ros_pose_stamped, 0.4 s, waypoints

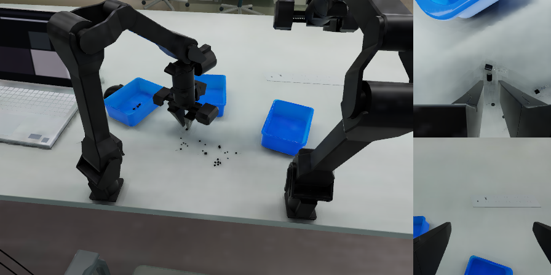R 351 -232 281, 76 -2 -65, -1 -100 1, 86. L 233 71 26, 0 0 -100, -43 -90 0, 15. Camera -341 -42 557, 70 6 -71, 10 -100 1
right_pose: {position: {x: 0.3509, y: -0.2323, z: 0.2813}, orientation: {x: 0.908, y: -0.001, z: 0.418, w: 0.008}}
right_gripper: {position: 0.0857}
left_pose: {position: {x: 0.2325, y: 0.0710, z: 0.0265}, orientation: {x: -0.975, y: 0.221, z: -0.002, w: 0.000}}
left_gripper: {position: 0.0146}

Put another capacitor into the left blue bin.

right_pose: {position: {x: 0.3509, y: -0.2323, z: 0.2812}, orientation: {x: 0.908, y: 0.000, z: 0.419, w: 0.008}}
right_gripper: {position: 0.0858}
left_pose: {position: {x: 0.2327, y: 0.0712, z: 0.0113}, orientation: {x: -0.975, y: 0.222, z: -0.001, w: 0.001}}
left_gripper: {position: 0.0140}
